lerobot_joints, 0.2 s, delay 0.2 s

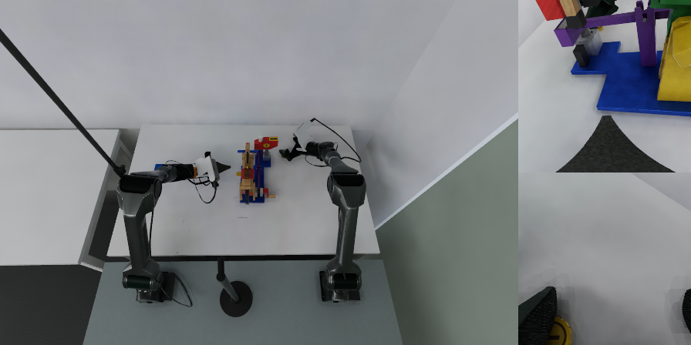R joints 0 140 -96 76 34 -108, 571 -181 15, 55 56 -62, 72 -69 2, 92. L joints -5 126 -66 82 -58 -23, 433 82 53, 36 -84 -41, -93 -28 -24, 0. Camera -120 -36 980, 50 -1 -87, 0 -100 1
{"right_j1.pos": -0.2, "right_j2.pos": 140.5, "right_j3.pos": -96.1, "right_j4.pos": 75.8, "right_j5.pos": 34.0, "right_j6.pos": -108.1, "right_grip.pos": 99, "left_j1.pos": -5.3, "left_j2.pos": 126.4, "left_j3.pos": -66.0, "left_j4.pos": 81.6, "left_j5.pos": -58.2, "left_j6.pos": -22.7, "left_grip.pos": 0}

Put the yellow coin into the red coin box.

{"right_j1.pos": -2.1, "right_j2.pos": 137.0, "right_j3.pos": -91.8, "right_j4.pos": 69.7, "right_j5.pos": 30.7, "right_j6.pos": -104.0, "right_grip.pos": 99, "left_j1.pos": -5.3, "left_j2.pos": 126.4, "left_j3.pos": -66.0, "left_j4.pos": 81.6, "left_j5.pos": -58.2, "left_j6.pos": -22.7, "left_grip.pos": 0}
